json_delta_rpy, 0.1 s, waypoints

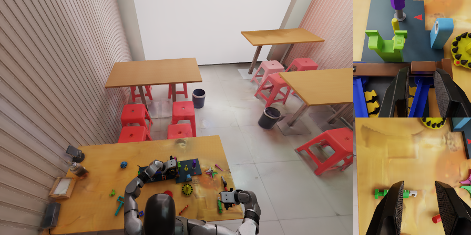R 148 -302 132, 24 58 -77, 97 -8 24, 31. L 340 -58 91, 4 -72 -70, -100 -8 3, 23. Camera -74 -67 1085, 67 -2 -74, -6 -100 -3

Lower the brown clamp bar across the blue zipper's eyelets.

{"right": {"position": {"x": -0.1, "y": -0.2, "z": 0.2}, "rotation": {"roll": -0.2, "pitch": 0.4, "yaw": 0.1}, "grip": 0.39}, "left": {"position": {"x": -0.2, "y": -0.9, "z": 1.1}, "grip": 0.43}}
